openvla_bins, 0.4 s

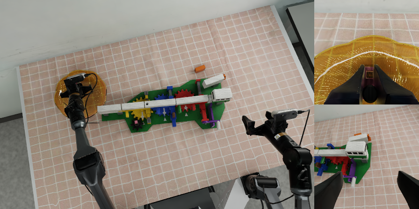R 372 47 941, -23 -49 84, 97 -16 17, 89. L -388 -98 1217, -22 -51 83, 96 -28 8, 13. Camera 1180, 0 -26 -97

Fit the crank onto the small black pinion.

128 128 128 128 128 128 226 114 142 92 120 109 121 0
